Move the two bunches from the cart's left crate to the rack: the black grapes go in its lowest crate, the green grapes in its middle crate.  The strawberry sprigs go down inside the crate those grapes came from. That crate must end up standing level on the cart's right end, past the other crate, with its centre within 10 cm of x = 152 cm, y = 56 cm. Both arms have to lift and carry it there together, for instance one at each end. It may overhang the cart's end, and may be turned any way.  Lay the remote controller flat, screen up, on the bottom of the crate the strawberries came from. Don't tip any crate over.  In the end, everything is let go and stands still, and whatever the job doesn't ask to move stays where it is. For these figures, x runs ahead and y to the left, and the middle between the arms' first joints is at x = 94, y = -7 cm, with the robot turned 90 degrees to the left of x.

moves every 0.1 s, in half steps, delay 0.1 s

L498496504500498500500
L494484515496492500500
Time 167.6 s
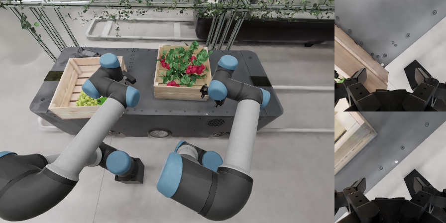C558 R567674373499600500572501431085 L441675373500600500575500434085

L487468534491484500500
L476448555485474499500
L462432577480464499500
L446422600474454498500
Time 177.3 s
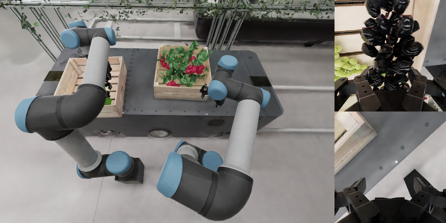C558 R567674373499600500572501431085 L406664408522591466598479505061

L498442499
L498454499
L497468501
L499480502
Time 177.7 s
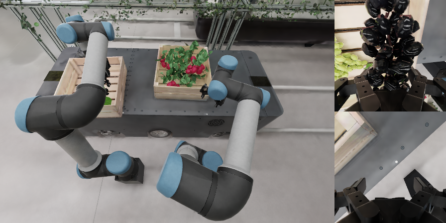C558 R567674373499600500572501431085 L406658408522592466598479505061

L499488502
L499492502
L497494501
L498496499
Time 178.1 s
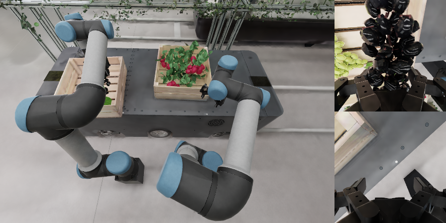C558 R567674373499600500572501431085 L406657408522592466598479505061

hold
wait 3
L487502495
L447504480502500505490
L390506452501502512490
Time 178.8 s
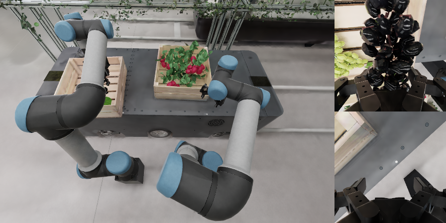C558 R567674373499600500572501431085 L405657408521592466598479505061

L321508414500502518490
L256508367497504523490
L293506382496502521490
L258502337491504522490
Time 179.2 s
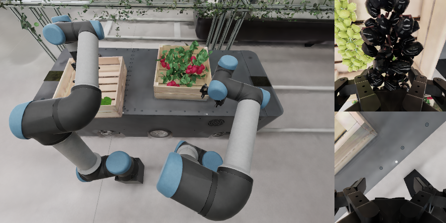C558 R567674373499600500572501431085 L383658398514593466599486504061

L322500370492502516490
L282496316487504520490
L336496352490502515490
L296492284482504518490
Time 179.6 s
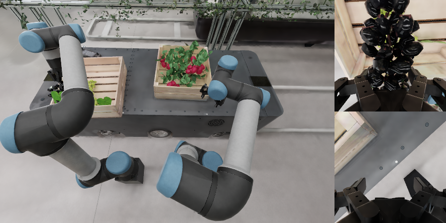C558 R567674373499600500572501431085 L358658380506592462600495503061

L346492328485502515490
L315484256477504515490
L362486305481502510490
L341478233473502513490
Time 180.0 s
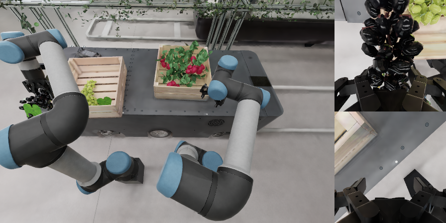C558 R567674373499600500572501431085 L337656356500590456600501502061

L384482289478502509490
L374472221469502509490
L410476282477502506490
L409466219469500504490
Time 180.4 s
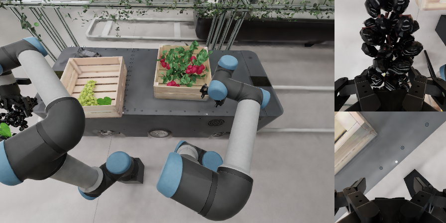C558 R567674373499600500572501431085 L319653324496584445600506501061

L437472283477500501490
L444464230469500500490
L463472292476500499490
L473464252469498495490
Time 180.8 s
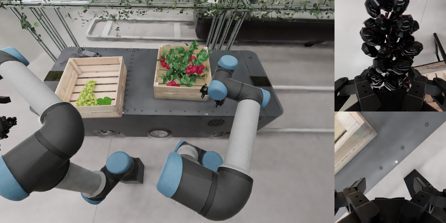C558 R567674373499600500572501431085 L312650298495578437600506500061

L487456232466498492490
L495464283472498492490
L506462283472496490490
L515466310476496490490
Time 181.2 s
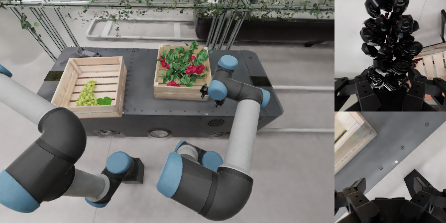C558 R567674373499600500572501431085 L310645270498569428600504500061

L517472345480496492490
L516480391486498493490
L512488434491500495490
L508494466
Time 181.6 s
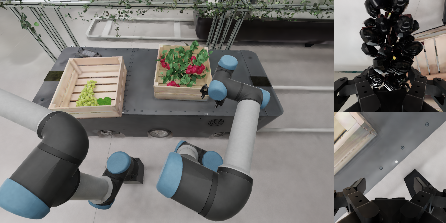C558 R567674373499600500572501431085 L311642253501564423600500502061

L506498483
L504500493
L502502496
L503502499
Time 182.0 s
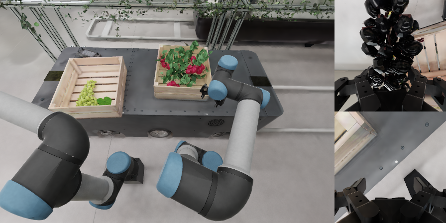C558 R567674373499600500572501431085 L312642251501563422600500501061

hold
hold
hold
hold
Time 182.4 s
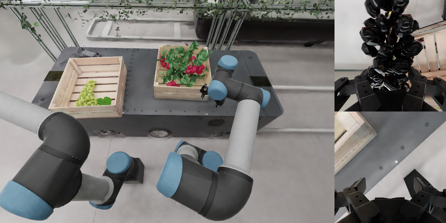C558 R567674373499600500572501431085 L312642250501563422600500501061

hold
L505506487500496500490
L523526442502486501490
L555554380501474503490
L600588311501458503490
L591578333501462503490
L637600292500452504490
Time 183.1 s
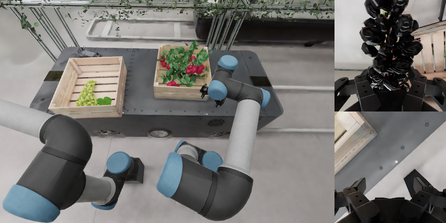C558 R567674373499600500572501431085 L319649235510563423599501513061

L610576343499462502490
L660600308498452504490
L629578355499462502490
L685602325498452504490
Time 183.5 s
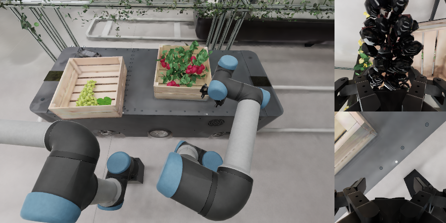C558 R567674373499600500572501431085 L335659214522563426595502530061

L649580368499462502490
L704600349498452504490
L661578389499464502490
L704592380498456504490
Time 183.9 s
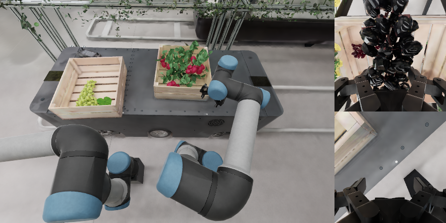C558 R567674373499600500572501431085 L355670197534563430588503547061

L726598389498452504490
L686580414499462502490
L683576428499462502490
L645558451499472502490
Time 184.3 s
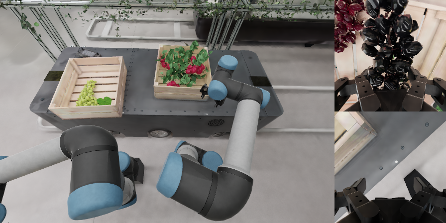C558 R567674373499600500572501431085 L378681184545563437579505561061

L602540467500480500490
L566526482500488500490
L537514490500494500490
L518506496
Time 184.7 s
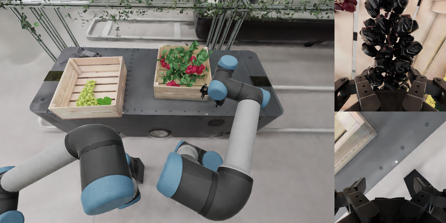C558 R567674373499600500572501431085 L390685181550563441574505567061

L508502497
L505500498
hold
L505510491
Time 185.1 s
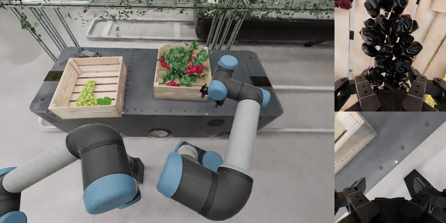C558 R567674373499600500572501431085 L391686181550563441573505568061

L504518484
L505528478
L507534474
L508538472
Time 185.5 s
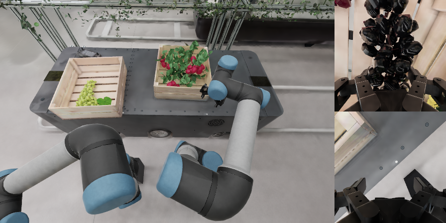C558 R567674373499600500572501431085 L392688179550563441573506568061

L508540471
L508538471
L508536472
L507534474
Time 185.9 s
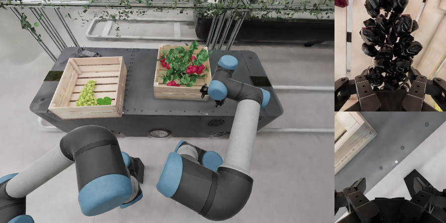C558 R567674373499600500572501431085 L393692175550563441573506568061

L506532476
L505530478
L504528479
L503526481
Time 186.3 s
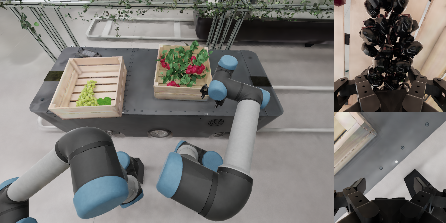C558 R567674373499600500572501431085 L394695172550563441573506568061

L504524484
L503522486
L502520488
L502518488
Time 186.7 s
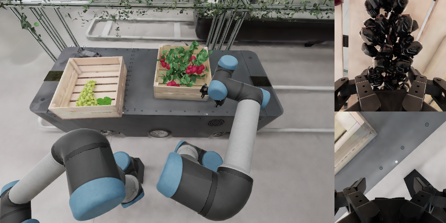C558 R567674373499600500572501431085 L395698170550563441573506568061

L501516489
L501516489
L500514491
L502514492
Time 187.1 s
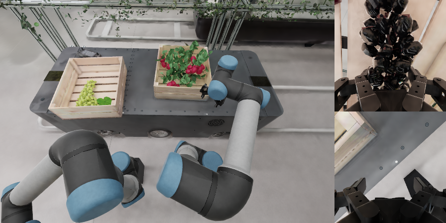C558 R567674373499600500572501431085 L395699169550563441573506568061

L501512494
L501512494
L500510496
L498510495
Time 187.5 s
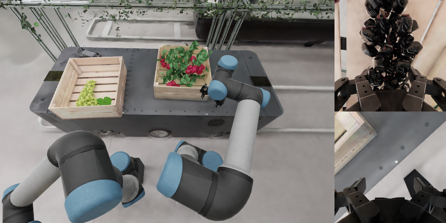C558 R567674373499600500572501431085 L395701168550563441573506568061

L498510495
L498510495
L500510496
L500510496
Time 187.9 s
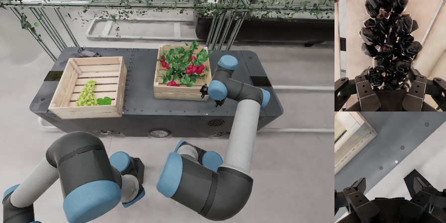C558 R567674373499600500572501431085 L396701167550563441573506568061

L500510496
L500510496
L501510494
L500510496
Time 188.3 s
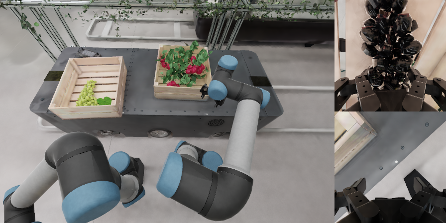C558 R567674373499600500572501431085 L396702167550563441573506568061

L500508496
L499506497
L499506497
L499506497
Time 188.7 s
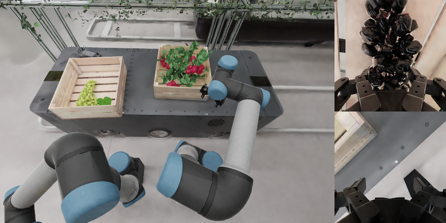C558 R567674373499600500572501431085 L396702167550563441573506568061

L499506497
L499506497
L499506497
L499506497
L499506497
L499506497
L499506497
L499506497
L499506497
L499506497500498500524
L499506497500498500524
L499506497500498500524
L499506497501500498524
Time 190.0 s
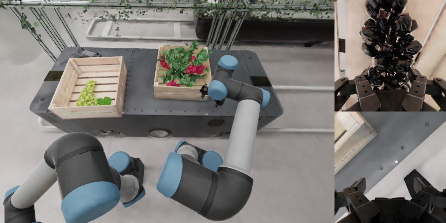C558 R567674373499600500572501431085 L396702167550563441573506568061

L499506497501500498524
L498504499501500498511
hold
hold
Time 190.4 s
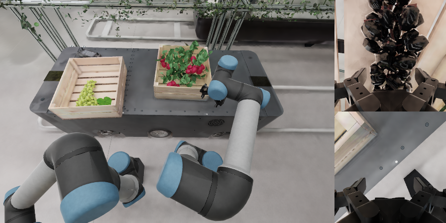C558 R567674373499600500572501431085 L396703167550563441573505568085

hold
hold
hold
hold
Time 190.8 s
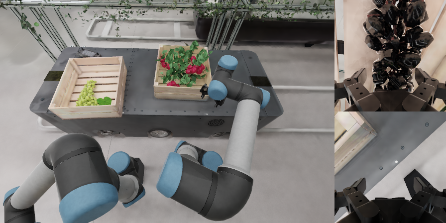C558 R567674373499600500572501431085 L396703166551563441573505568085

hold
L496490507
L493480514
L492470520
L490464524
L489460526
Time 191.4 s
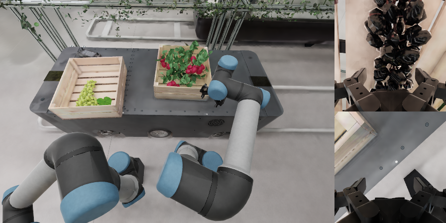C558 R567674373499600500572501431085 L395701168551563441573504568085

L488460528
L488458528
L490466524
L488468523
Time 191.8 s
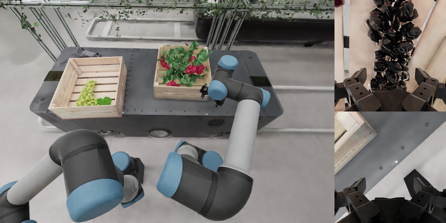C558 R567674373499600500572501431085 L394696171551563441573504568085

L485468524
L482468527
L481466528
L478464529
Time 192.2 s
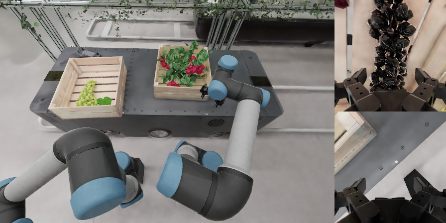C558 R567674373499600500572501431085 L392693174551563441573504568085

L477464531
L477464531
L483470525
L483472525
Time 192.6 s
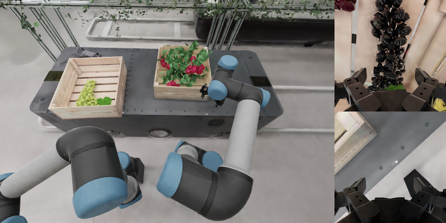C558 R567674373499600500572501431085 L389689177551563441573504568085

L481472524
L479470527
L476468528
L475466530
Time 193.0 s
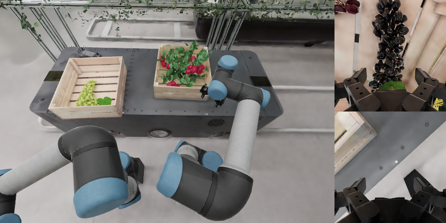C558 R567674373499600500572501431085 L387686180551563441573504568085

L475466530
L475466530
L480472526
L486480518
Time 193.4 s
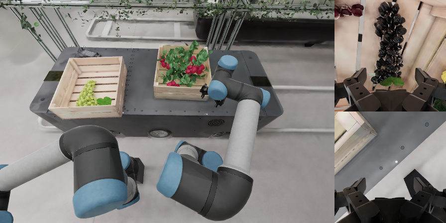C558 R567674373499600500572501431085 L384682184551563441573504568085

L492488512
L496492507
L498496504
hold
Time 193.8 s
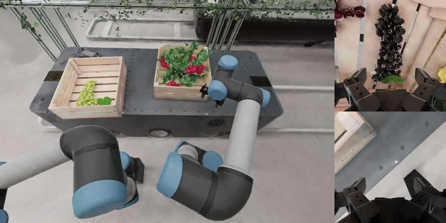C558 R567674373499600500572501431085 L383681185551563441573504568085

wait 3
L493500505501500503500
L467498524503504508500
L427496555504508518500
L381494596508514529500
